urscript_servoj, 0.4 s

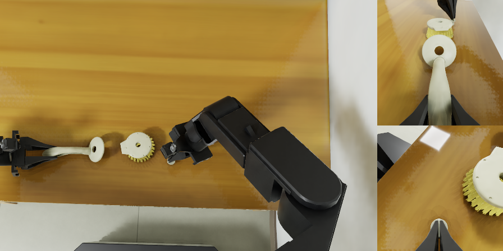R joints -63 25 92 -59 3 65 -32, 415 -98 31, -36 58 -73, 84 54 1, 2. L joints 47 -44 -82 58 23 -50 40, 418 200 38, 12 -94 -32, -99 -13 1, 22. Camera 243 -145 1019, 25 1 -97, 3 -100 0
servoj([-1.1030, 0.4367, 1.6138, -1.0236, 0.0480, 1.1337, -0.5661]) # right
rq_move(251) # right
servoj([0.8234, -0.7653, -1.4231, 1.0152, 0.4002, -0.8657, 0.7022]) # left
rq_move(199) # left

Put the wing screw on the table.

servoj([-1.1016, 0.4246, 1.6164, -1.0095, 0.0504, 1.1363, -0.5462]) # right
rq_move(255) # right
servoj([0.8153, -0.7433, -1.4207, 0.9614, 0.3667, -0.8490, 0.7735]) # left
rq_move(255) # left
